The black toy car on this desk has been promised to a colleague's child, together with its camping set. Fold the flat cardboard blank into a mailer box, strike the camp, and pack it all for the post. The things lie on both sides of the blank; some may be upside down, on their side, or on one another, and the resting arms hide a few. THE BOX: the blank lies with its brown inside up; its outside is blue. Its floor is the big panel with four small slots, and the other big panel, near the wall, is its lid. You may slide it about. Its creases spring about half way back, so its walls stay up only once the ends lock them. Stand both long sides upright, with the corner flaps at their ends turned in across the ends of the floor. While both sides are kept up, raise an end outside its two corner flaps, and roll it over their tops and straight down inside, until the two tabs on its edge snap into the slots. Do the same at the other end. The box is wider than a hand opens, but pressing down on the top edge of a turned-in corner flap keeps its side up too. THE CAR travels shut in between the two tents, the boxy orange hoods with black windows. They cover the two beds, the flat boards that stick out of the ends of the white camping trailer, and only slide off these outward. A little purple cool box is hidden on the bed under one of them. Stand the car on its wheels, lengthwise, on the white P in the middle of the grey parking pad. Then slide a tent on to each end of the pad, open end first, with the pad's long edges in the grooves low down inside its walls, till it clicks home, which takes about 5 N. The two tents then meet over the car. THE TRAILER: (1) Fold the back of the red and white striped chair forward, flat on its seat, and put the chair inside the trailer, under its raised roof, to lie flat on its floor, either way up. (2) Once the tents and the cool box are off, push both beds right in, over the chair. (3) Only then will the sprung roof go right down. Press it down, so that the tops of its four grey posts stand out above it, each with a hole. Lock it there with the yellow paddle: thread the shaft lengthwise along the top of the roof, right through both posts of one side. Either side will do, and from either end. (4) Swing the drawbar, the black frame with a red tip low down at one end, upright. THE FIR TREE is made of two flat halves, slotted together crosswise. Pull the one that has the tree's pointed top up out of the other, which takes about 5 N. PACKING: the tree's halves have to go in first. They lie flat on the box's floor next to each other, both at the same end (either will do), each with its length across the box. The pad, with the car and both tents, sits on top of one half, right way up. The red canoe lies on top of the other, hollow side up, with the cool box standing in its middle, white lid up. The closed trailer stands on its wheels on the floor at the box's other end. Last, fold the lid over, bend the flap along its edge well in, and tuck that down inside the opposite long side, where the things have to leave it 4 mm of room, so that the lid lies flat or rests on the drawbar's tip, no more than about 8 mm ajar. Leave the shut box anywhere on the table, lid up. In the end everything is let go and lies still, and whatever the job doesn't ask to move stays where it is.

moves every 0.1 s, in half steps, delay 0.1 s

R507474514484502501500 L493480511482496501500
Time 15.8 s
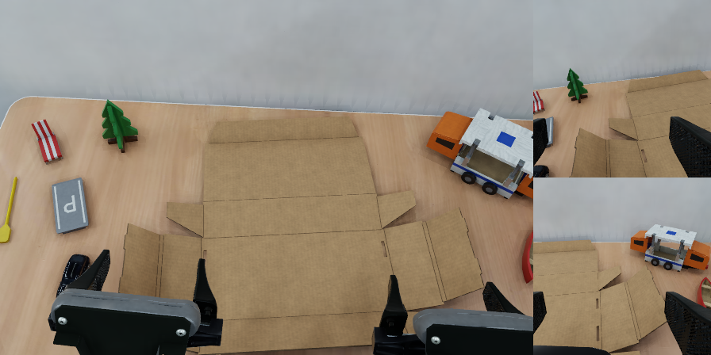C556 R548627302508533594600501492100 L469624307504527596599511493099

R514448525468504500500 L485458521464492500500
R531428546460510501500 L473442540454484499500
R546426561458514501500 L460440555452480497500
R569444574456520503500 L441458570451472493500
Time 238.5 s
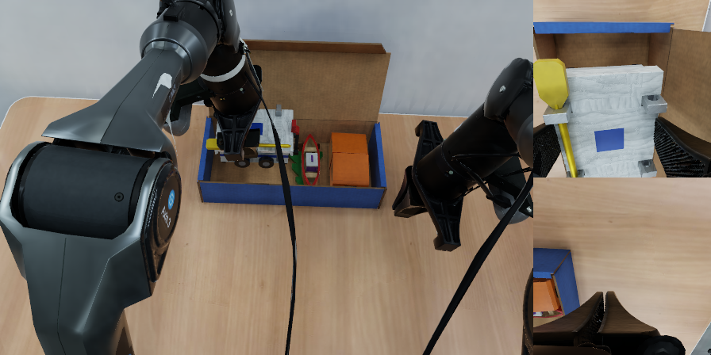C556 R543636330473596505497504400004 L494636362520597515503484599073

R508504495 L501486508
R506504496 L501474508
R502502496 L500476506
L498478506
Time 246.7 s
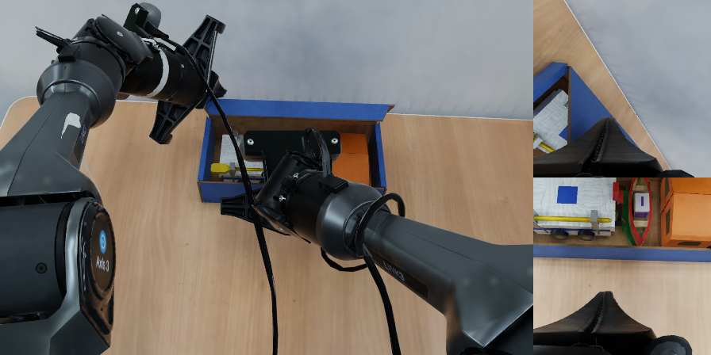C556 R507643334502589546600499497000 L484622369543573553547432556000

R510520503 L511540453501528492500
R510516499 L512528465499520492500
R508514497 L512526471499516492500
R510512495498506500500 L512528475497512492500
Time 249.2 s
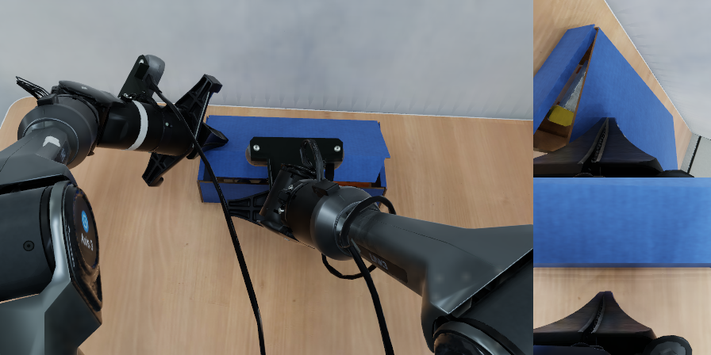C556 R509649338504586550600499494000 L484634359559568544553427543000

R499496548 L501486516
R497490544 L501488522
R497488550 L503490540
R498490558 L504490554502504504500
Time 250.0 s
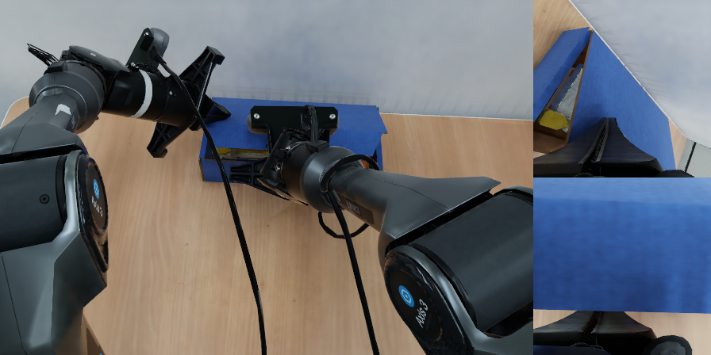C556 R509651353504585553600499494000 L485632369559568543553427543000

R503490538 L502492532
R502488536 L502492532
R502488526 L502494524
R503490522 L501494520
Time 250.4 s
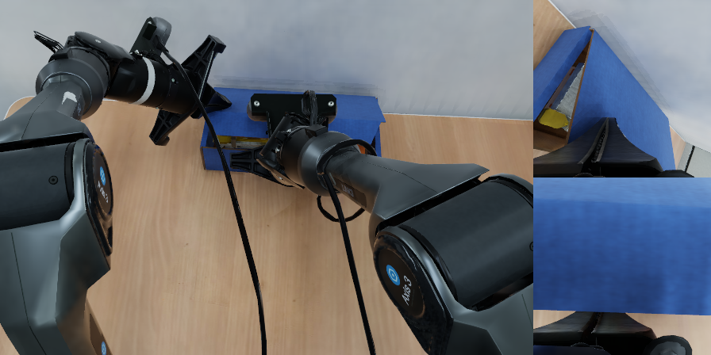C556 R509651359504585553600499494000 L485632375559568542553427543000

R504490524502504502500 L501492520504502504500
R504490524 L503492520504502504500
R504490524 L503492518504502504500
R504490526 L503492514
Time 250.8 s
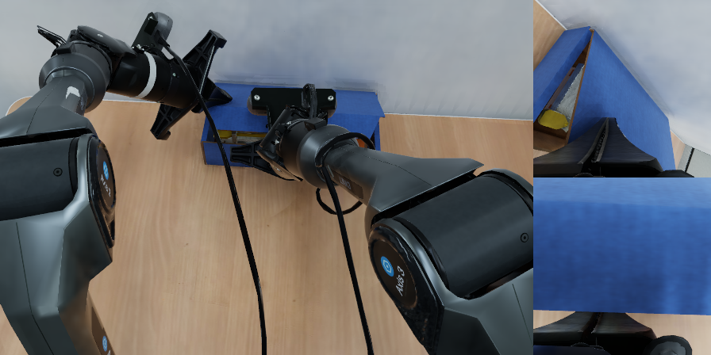C556 R509651361504585553600499494000 L485632377560568543554427542000

R503490520 L501494510
R503490516 L500494506
R503488512 L500492506
R503488512 L500492506
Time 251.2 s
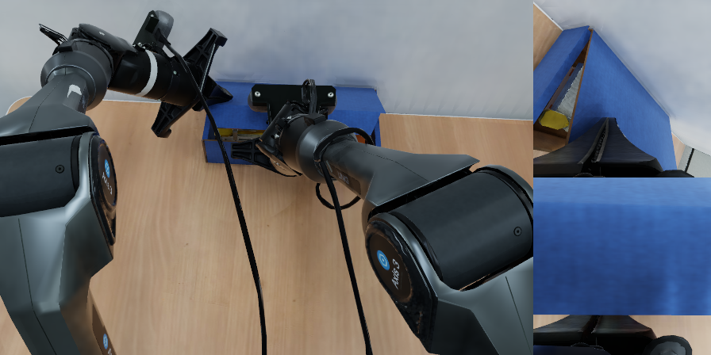C556 R509651362505585552600499493000 L485632378560568543554427542000

R503488512 L500492506
R501488512 L500494504
R501488512 L500494504
R503490512 L500496502
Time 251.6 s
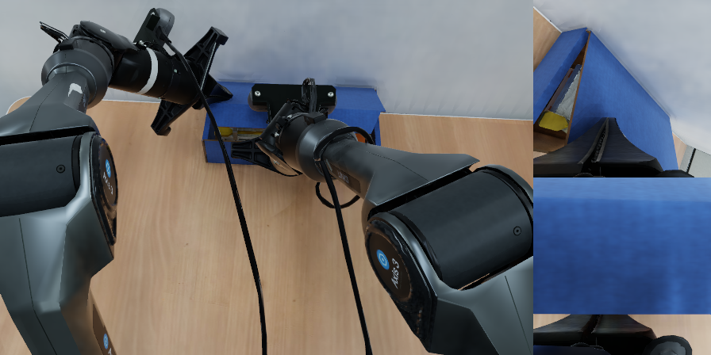C556 R509651362505585552600499493000 L485632378559569543555427541000

R503490512
R501490512
R501490512
R501490512
R501490510
R501490510
R502486498496500502500 L496504498
R501482486490500503500 L494508496502498502500
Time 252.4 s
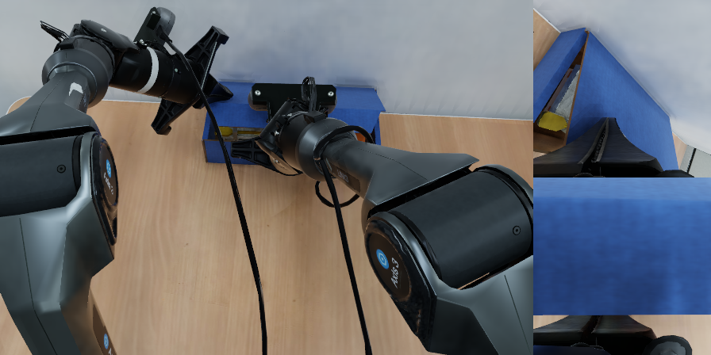C556 R509651363505586551600499493000 L486632378559569543555427541000

R500478474484500503500 L493514492
R497480462482500501500 L495518488
R495484456478498501500 L495520488
R495486454476498502500 L495522488
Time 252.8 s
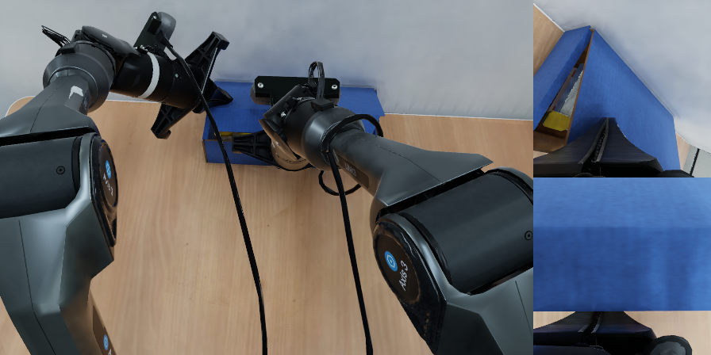C556 R509648360504589545600500492000 L485634377558569543556428540000

R496482464472498500500 L495524488
R498478476468500500500 L495524488
R499484490476500502500 L495518492
R500498496482500501500 L496512494
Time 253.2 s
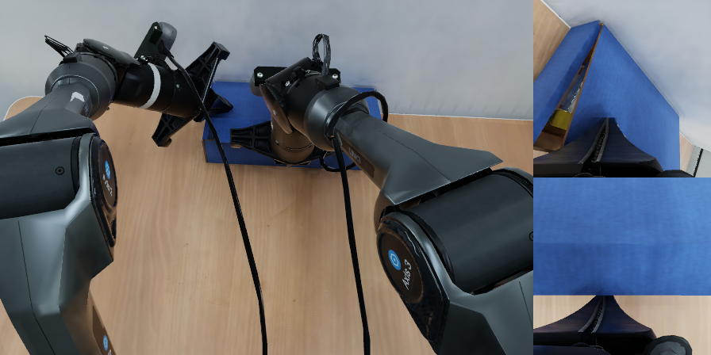C556 R509644357503594533600500493000 L485636376558569544556427540000

R498504504492498501500 L496506494
R499502510 L498502494496498498500
R499500516 L500498496
R499498520 L500494498
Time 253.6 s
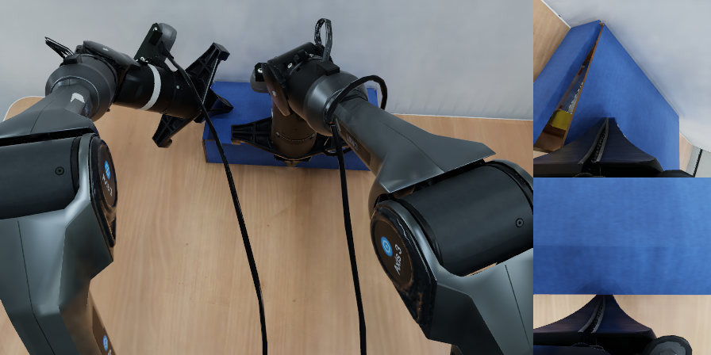C556 R509644357503596527600499493000 L485636376558568544556427540000

R498496524 L500490500
R498494528 L500488502
R500492530 L502486502
R500492528 L502486500
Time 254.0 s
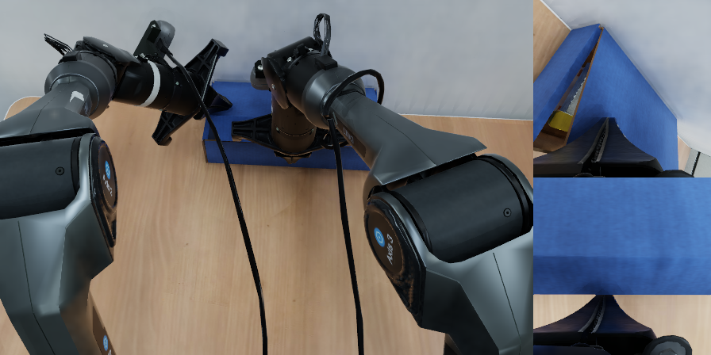C556 R509645360503597526600499493000 L485635377558569544555427542000

R498492526 L502488500
R498492526 L502488500
R499494520 L500496498
R497496512 L498506494
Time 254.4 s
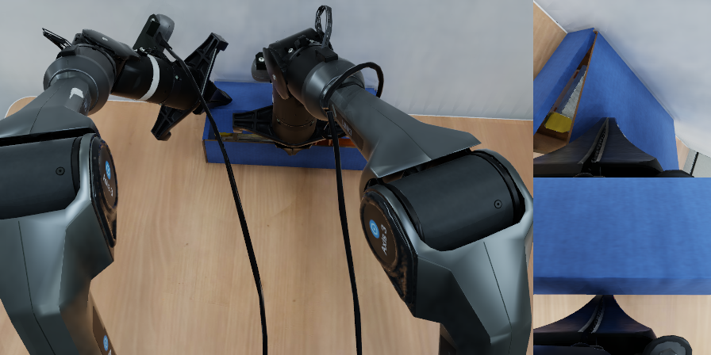C556 R509645363503596526600499493000 L485634378558569544555427541000

R497496508 L497516492
R499496508 L497522488
R497496508 L497522490
R497494508 L497526488
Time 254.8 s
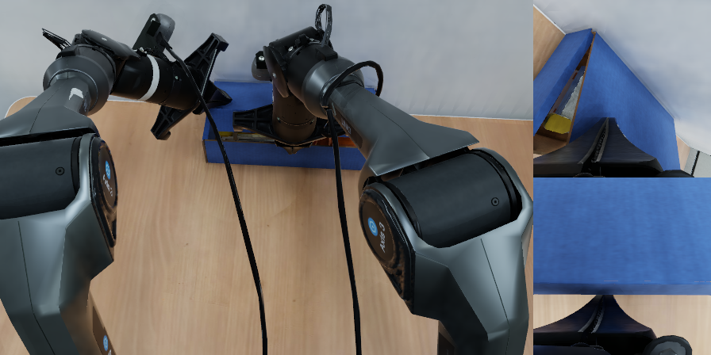C556 R510645363503597526600499493000 L485634378558568544556427540000

R497492508 L497528486
R499492508 L497530484
R499492508 L497534482
R498492506 L497540482
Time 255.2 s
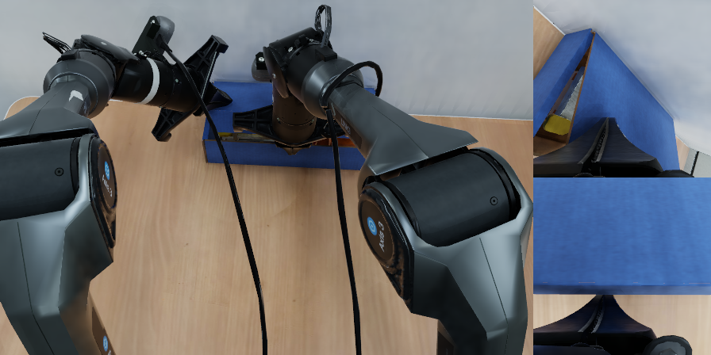C556 R510645363503597526600499493000 L485634378558567546555426539000

R498492506 L497542480494500500500
R498494506 L495538482492500501500
R498494504 L495532484492500501500
R498496502 L497528486494500498500
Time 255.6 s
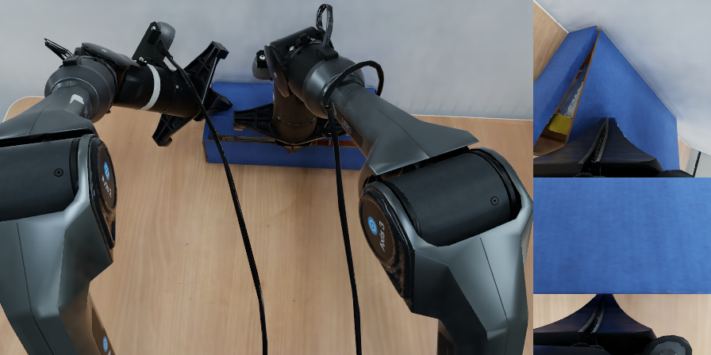C556 R510645364503596527600499493000 L485636377558567546555426538000

R498496502 L497528486494500498500
R498496500 L497528486492500501500
L497524488494500500500
L498514494
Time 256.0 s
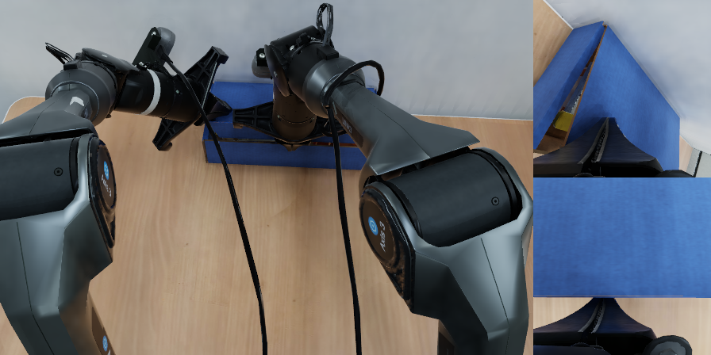C556 R509644364502596528600500493000 L485638376558568545555426539000

L498510494
L498508496
L500508496
L500506498
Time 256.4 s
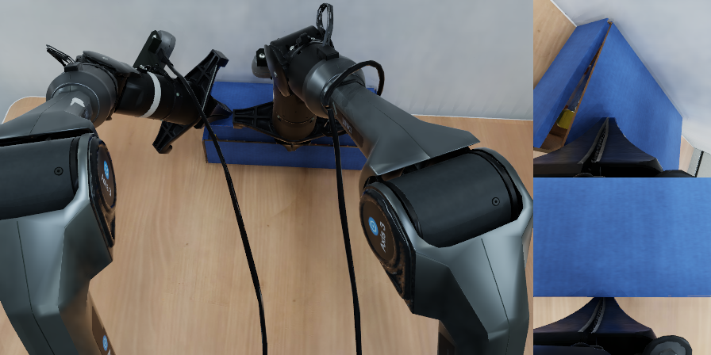C556 R509644364502596528600500493000 L485639375558568545555427540000

hold
hold
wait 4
L500506500
R500498498 L500510498
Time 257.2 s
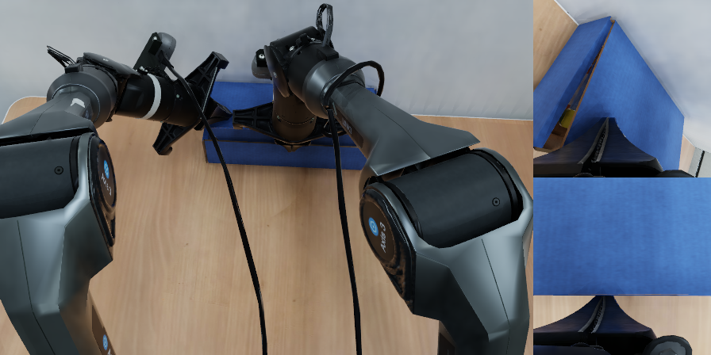C556 R509645364502596527600500493000 L485639375558568544555427540000

R498498496 L500516498
R496498496 L500518498
R495496490 L500520498
R497494486 L498520500
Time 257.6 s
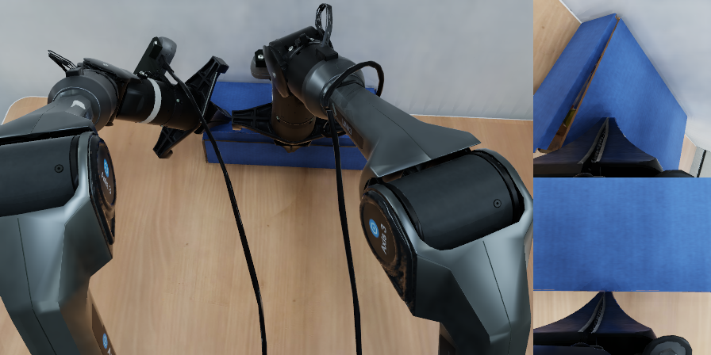C556 R509644363502596527600500494000 L485641375558568544556427540000

R499488480 L498510502
R500496464 L498498506
R502500448490500495500 L496498506
R502498444488500495500 L496498506
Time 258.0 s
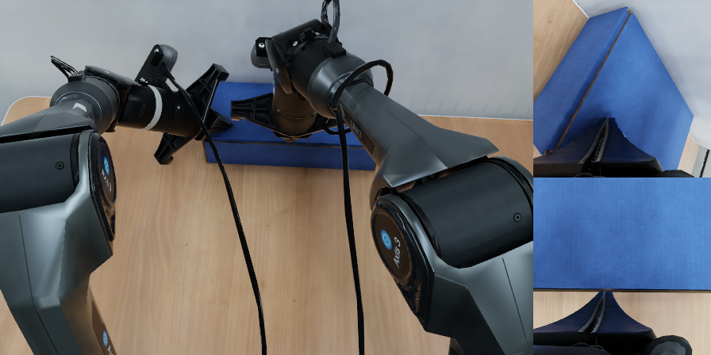C556 R509639364500594533600502493000 L485643374559569543556427540000

R500496446486500495500 L498498506
R505506454486502495500 L498498506
R507512453483502493500 L498498504
R507516453483502493500 L498498504
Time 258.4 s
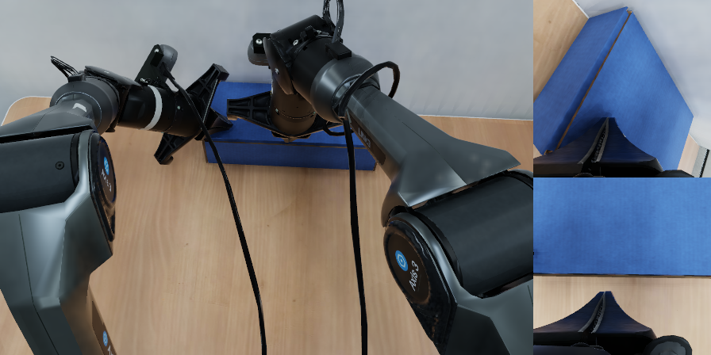C556 R508634360500594535600503494000 L485643374559569543556427540000

R507514455483500493500 L500498504
R505514458483500493500 L498498504
R505516458483500493500
R505516458483500493500
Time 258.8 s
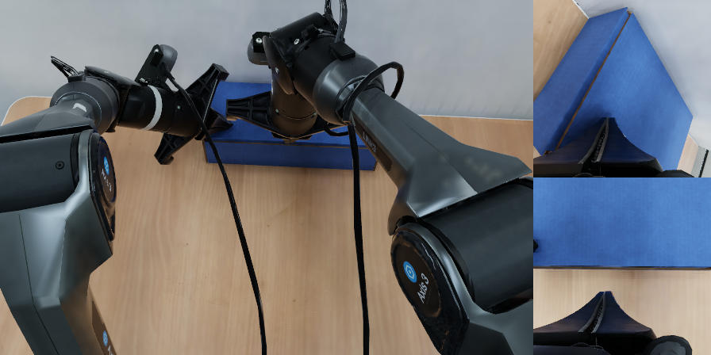C556 R508631358500594534600502494000 L485643374559568543555427540000

R507516457484502495500
R507520461484502495500
R508524465483502493500
R506528468483502493500
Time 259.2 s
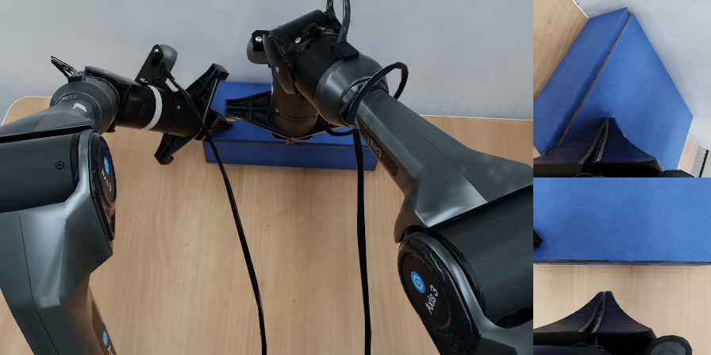C556 R508629356500594534600502494000 L485643374559568543555427540000

R506528470483502493500
R506528472486500495500
R506528472486500495500
R505524478488500495500
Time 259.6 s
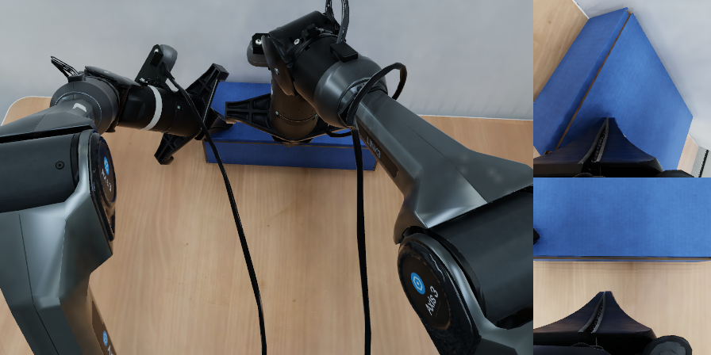C556 R508630354501595532600501493000 L485643374559568544555427540000

R501516486492500497500
R499510492
R500508496
R500506498
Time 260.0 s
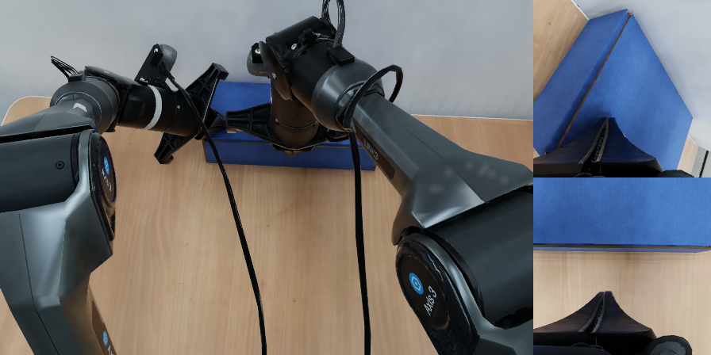C556 R508632352502596529600499493000 L485643374558568544555427540000

R500504500
hold
hold
hold
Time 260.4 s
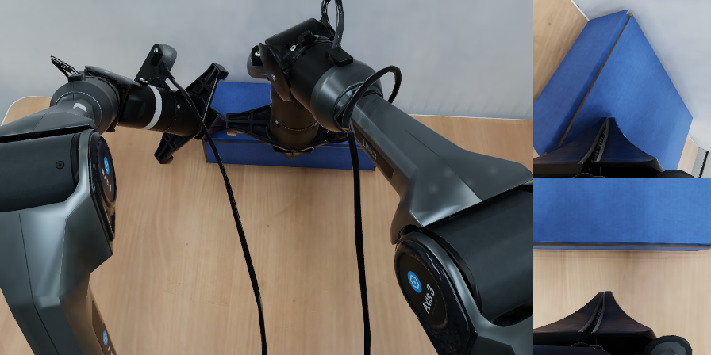C556 R509632352503596528600499493000 L485643374558568544555427540000

hold
R498476476500500500540 L502476498
R497454450500500500540 L502450496498502500500
R497458456500500500540 L487420483500502500526
R500470476502500502528 L476392472502504500526
R501488492502500500514 L465368458504506498540
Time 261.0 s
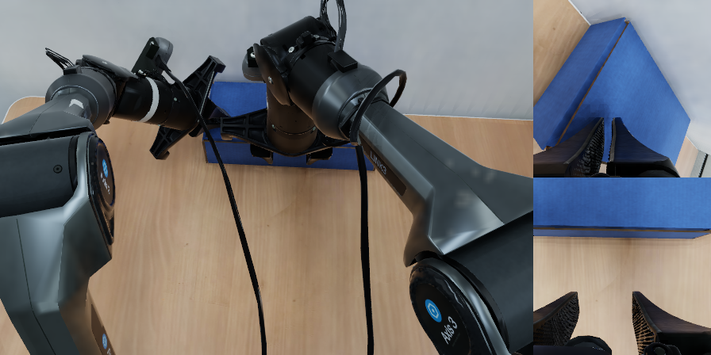C556 R507628346503596527600499494050 L483639374557570543555429543016

R504494498502500500505 L455360451502504498536
R502494500 L471398460502504498522
R502494502 L492440472502506498506
R502492502 L507470482500506498500
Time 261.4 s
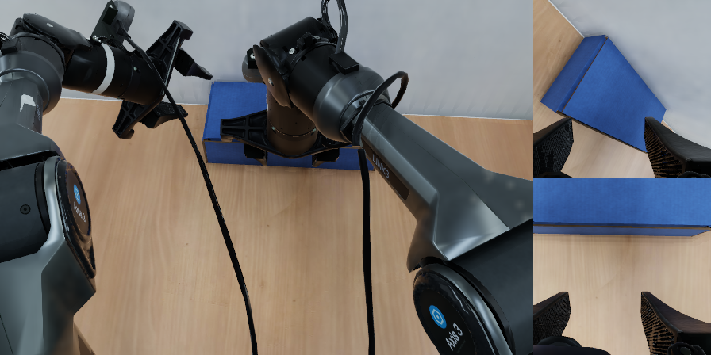C556 R508627345503596527600499494059 L475622370557569545554428543059

R502494502 L511480485500506498500
R502496502 L509480487
L509478489502506500500
L507480491
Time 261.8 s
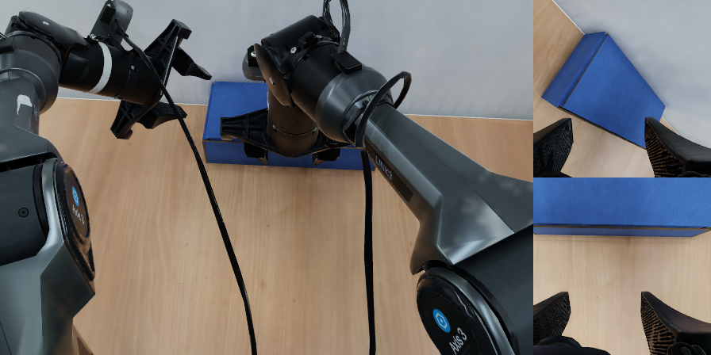C556 R508627345502596528600499494059 L475622369558569543554428543059

L506484496
L504492498
hold
hold
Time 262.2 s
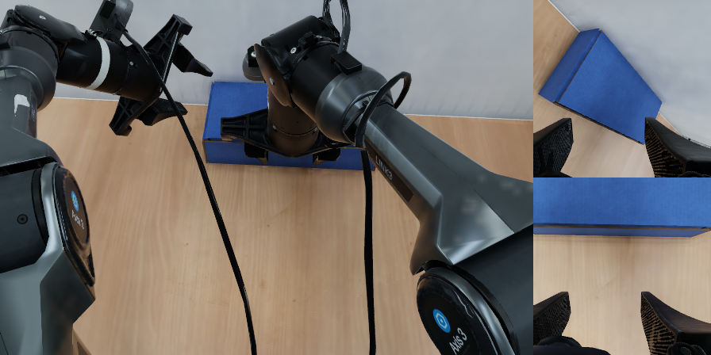C556 R508627345502596528600499494059 L476619368558569543555427541059

hold
hold
hold
hold
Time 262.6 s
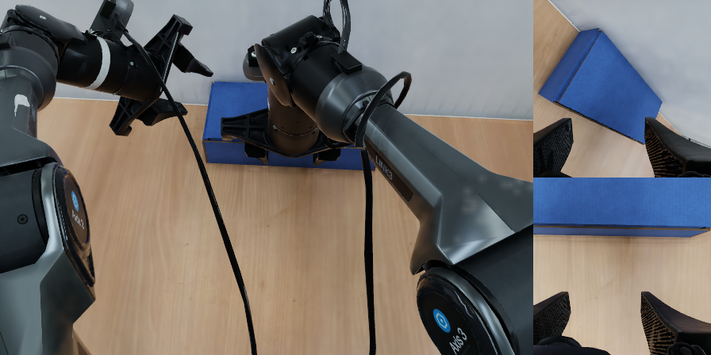C556 R508627345503596528600499494059 L476619368558569543555428541059

hold
hold
hold
hold
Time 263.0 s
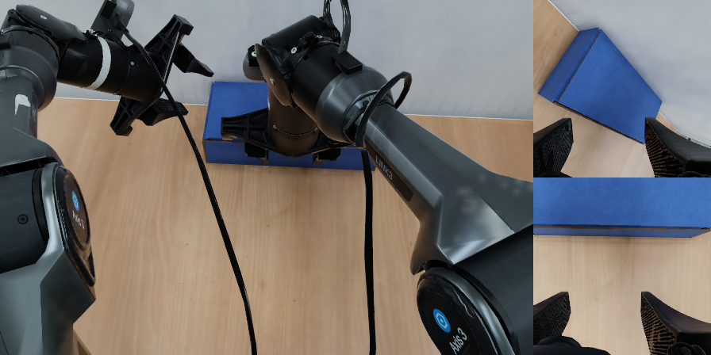C556 R508627345502596528600499494059 L476619368558569543555428541059

hold
hold
hold
hold
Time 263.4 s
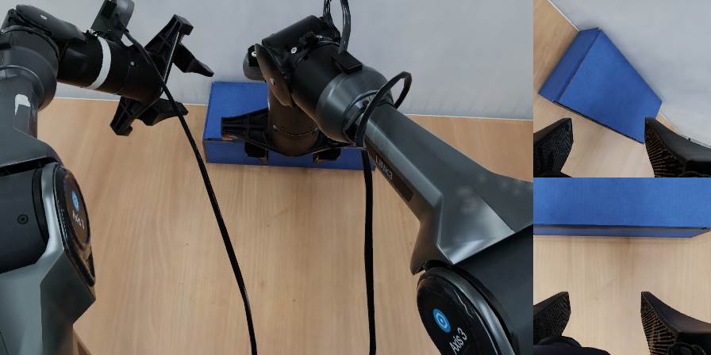C556 R508627345502596528600499494059 L476619368558569543555428541059

done
